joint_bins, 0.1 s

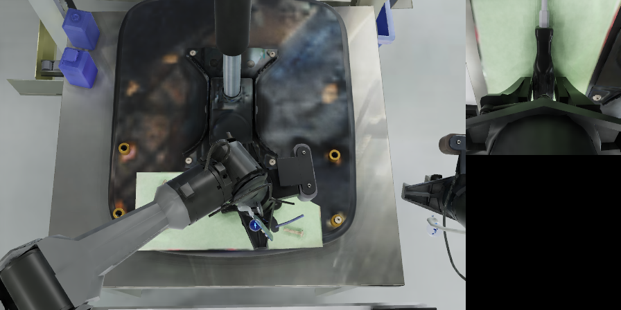R joints -6 55 -42 1 54 -1, 225 -322 127, 48 -6 -88, 12 99 0, 23. L joints -55 106 -85 -6 64 32, 211 -46 74, 2 -21 -98, 100 10 0, 25. Camera 27 3 919, 30 0 -95, -2 -100 0

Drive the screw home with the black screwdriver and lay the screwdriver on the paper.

128 128 128 128 128 128 70 128 125 124 128 131 127 0
